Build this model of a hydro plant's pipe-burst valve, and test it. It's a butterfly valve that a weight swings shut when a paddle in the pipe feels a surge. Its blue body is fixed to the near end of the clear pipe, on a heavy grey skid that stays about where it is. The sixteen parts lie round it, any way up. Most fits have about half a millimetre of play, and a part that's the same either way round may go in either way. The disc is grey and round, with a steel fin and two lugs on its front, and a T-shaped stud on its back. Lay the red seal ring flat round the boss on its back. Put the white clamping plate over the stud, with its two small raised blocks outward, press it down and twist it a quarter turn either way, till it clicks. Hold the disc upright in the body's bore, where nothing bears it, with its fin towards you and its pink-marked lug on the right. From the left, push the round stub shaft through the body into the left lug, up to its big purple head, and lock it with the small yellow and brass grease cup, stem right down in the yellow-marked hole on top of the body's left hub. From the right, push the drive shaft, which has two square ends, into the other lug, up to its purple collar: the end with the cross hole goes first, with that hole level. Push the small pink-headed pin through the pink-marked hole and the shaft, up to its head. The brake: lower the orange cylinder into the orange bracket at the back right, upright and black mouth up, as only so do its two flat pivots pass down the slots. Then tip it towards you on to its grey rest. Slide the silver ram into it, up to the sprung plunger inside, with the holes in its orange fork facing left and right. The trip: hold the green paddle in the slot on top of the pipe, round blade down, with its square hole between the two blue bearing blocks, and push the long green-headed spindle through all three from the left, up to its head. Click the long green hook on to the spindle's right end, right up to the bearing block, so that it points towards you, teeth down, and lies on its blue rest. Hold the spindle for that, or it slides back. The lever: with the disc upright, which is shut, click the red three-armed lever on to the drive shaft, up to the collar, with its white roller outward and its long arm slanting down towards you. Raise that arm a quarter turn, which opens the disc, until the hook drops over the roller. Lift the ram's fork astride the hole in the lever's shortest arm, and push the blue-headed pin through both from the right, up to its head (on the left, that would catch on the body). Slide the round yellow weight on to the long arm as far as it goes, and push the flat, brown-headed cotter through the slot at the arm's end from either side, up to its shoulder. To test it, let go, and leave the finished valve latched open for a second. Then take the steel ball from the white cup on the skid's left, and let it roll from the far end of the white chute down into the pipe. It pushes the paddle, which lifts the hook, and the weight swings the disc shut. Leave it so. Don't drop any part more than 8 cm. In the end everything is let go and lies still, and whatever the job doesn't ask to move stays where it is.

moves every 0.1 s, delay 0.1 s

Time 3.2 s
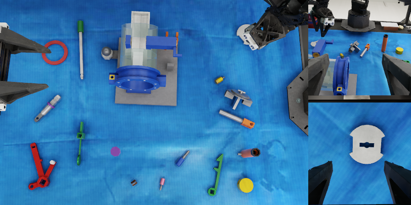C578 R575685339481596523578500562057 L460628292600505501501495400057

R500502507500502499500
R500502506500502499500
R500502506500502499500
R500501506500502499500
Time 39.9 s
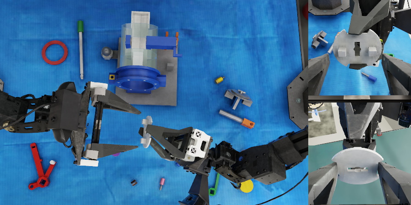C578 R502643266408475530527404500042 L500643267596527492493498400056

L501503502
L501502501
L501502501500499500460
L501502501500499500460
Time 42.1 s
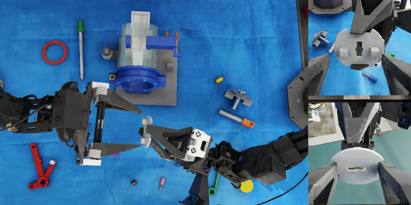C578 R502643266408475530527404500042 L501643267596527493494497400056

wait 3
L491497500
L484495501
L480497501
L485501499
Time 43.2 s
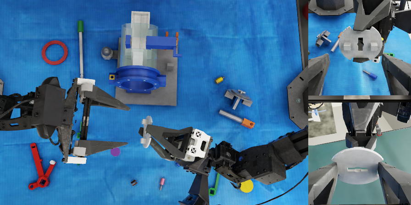C578 R502643266408475530527404500042 L495640268596526494494497400056

L488504499
L489504499
L489504499
L492506499
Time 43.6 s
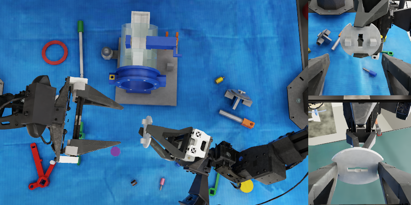C578 R502643266408475530527404500042 L492639268597525494494497400056

L495506499
L497507498
L497507498
L497506498
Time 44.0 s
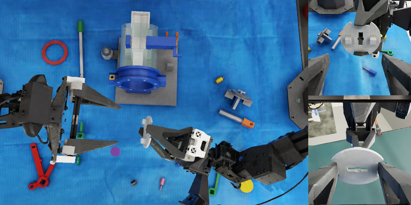C578 R502643266408475530527404500042 L491639269597525494494497400056

L497507498
L498505499
L499504499
L500502500
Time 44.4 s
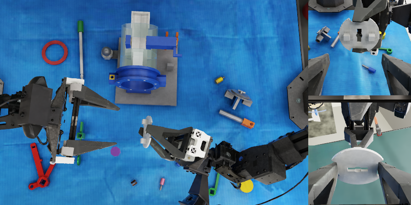C578 R502643266408475530527404500042 L490640268596526493494497400056

hold
hold
R500499501500501501490
L500501500500501501500
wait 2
L500499502
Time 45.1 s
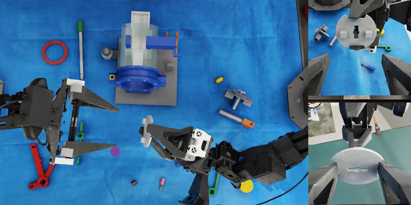C578 R502643266409474531527404500042 L490640267596527492492498400056

L501498502
L500499502
L500499502
R500502499 L500498501
L500498501
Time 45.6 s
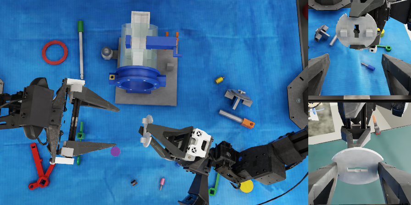C578 R502642266409474531528404500042 L490640268596527492492497400056

R500502500 L500498500
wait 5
L509502500
L516502500
L520504500
L518503499
L515503498
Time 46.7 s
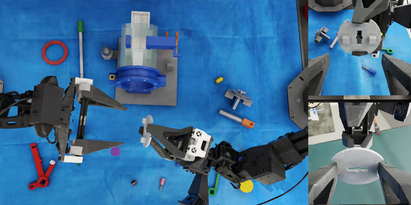C578 R502643266409474531528404500042 L494641268596527492493497400056

L512502498
L511502498
L511503498
L508502498
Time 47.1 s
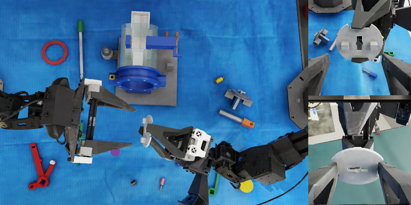C578 R502643266409474531528404500042 L498642268596528492493497400056

L508502499
L509501499
L507501499
L505501500
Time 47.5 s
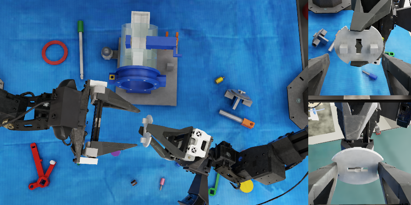C578 R502643266409474531528404500042 L500643268596528492493497400056

L503499499
L503499499
L503499499500500500460
L503499499500500500460
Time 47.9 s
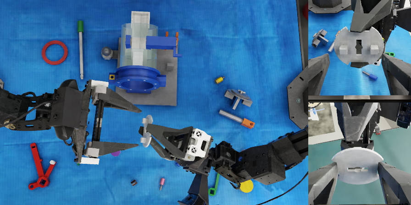C578 R502643266409474531528404500042 L501643268596528492493497400050

L501500499500500500460
L500500500500500500476
L500500500500500500492
hold
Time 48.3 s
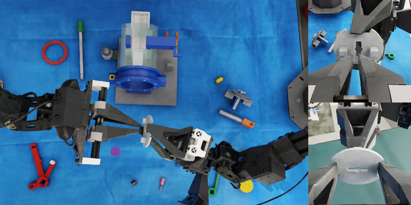C578 R502643266409474531528404500042 L501643268596528492493497400000

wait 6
L500500500500500500540
L500500500500500500540
L500500500500500500540
L500500500500500500527
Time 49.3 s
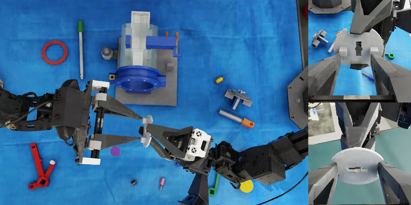C578 R502643266409474531528404500042 L501643268596528492493497400036

L500500500500500500514
L500500500500500500505
hold
hold
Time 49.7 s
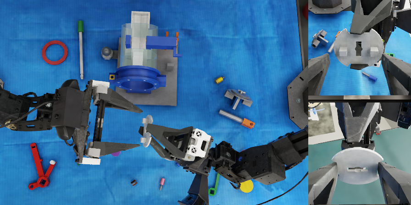C578 R502643266409474531528404500042 L501643268596528492493497400056

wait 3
L492498501
L485496501
L480494501
L484498499
L486499497
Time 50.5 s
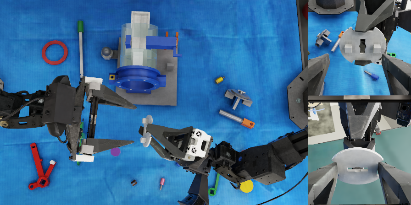C578 R502643266409474531528404500042 L498641269596527493494497400056

L487500498
L486499498
L486499497
L487499497
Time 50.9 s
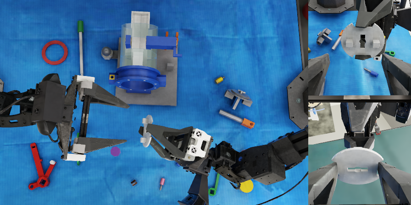C578 R502643266409474531528404500042 L494640269596527494494497400056

L488500497
L488501497
L491502497
L494503497
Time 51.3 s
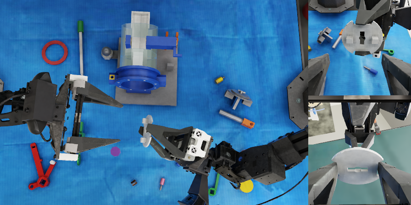C578 R502643266409474531528404500042 L492639269596527493494496400056

L495503496
L495503497
L496502497
L496503496
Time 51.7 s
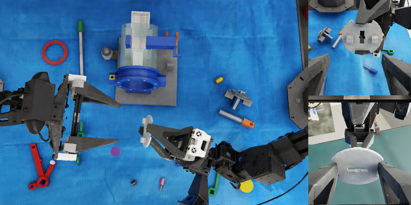C578 R502643266409474531528404500042 L491639269596527493494496400056

L497502497
L498502498
hold
hold
